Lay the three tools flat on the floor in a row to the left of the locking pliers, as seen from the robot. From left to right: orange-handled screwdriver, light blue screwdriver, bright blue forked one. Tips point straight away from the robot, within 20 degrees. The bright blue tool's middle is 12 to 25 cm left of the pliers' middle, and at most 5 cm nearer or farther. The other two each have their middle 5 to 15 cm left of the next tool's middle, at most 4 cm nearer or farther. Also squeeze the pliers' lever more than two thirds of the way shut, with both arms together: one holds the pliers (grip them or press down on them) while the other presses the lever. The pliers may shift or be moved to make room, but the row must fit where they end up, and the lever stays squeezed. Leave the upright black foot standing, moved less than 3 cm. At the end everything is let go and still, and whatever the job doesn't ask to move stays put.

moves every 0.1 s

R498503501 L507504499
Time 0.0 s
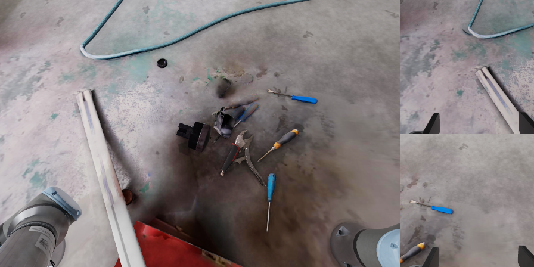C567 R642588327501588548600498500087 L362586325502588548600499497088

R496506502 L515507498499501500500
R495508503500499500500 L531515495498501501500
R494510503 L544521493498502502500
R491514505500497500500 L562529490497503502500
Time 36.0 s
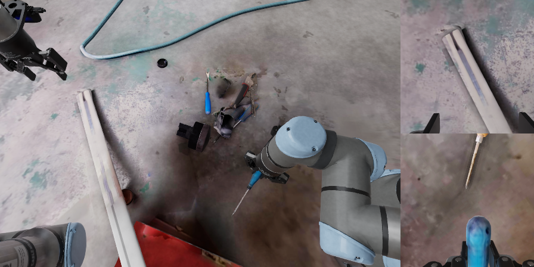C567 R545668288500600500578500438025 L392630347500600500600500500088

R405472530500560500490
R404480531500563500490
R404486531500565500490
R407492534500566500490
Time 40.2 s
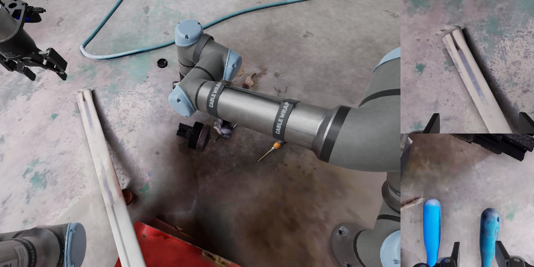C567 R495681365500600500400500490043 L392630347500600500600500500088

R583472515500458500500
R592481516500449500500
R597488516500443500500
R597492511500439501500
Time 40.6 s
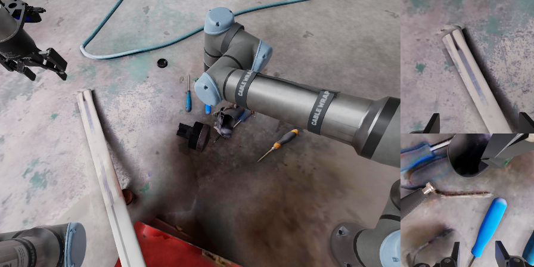C567 R517676369501600499412500452043 L392630347500600500600500500088

R596495505500437501500
R593496495500436501500
R591497487500435501500
R587498475501435501522
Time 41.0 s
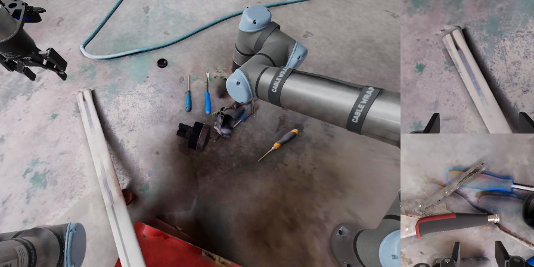C567 R539675369500600499449499414043 L392630347500600500600500500088

R584498465501435501522
R579498452501435500522
R576499442501435500522
R572499431500437500510
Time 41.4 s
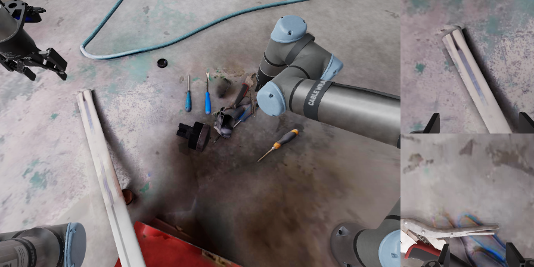C567 R559675358500600500501500400065 L392630347500600500600500500088

R569500424500440500500
R564502422500447500500
R560504422500453500500
R553509429500467501500
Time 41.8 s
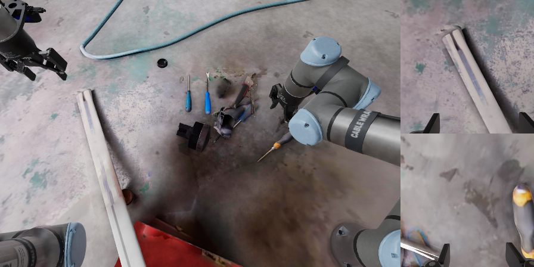C567 R575675340501600499545499411065 L392630347500600500600500500088

R547513435500478501500
R534517453501488501500
R522520468501494500500
R513517481501497500500
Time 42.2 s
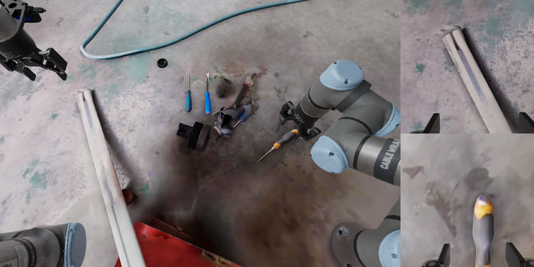C567 R584679327500600500557500418065 L392630347500600500600500500088

R507514490
R504509495
R502505498
R501503499
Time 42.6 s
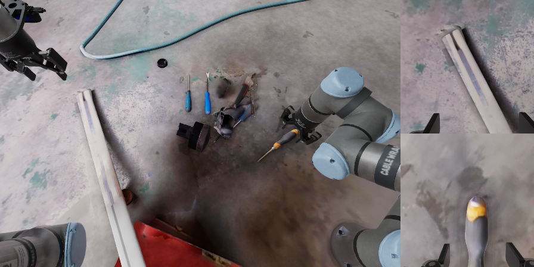C567 R585681326500600500558500419065 L392630347500600500600500500088

hold
hold
hold
hold
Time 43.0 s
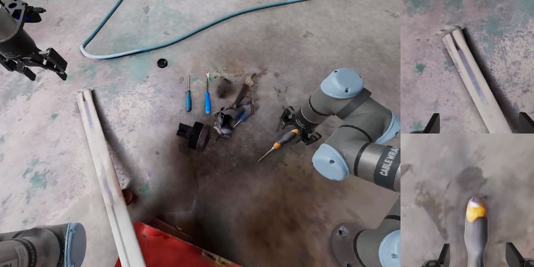C567 R585682325500600500558500419065 L392630347500600500600500500088

hold
R499502500
R498505499
R498509498
R497512497
R498513498
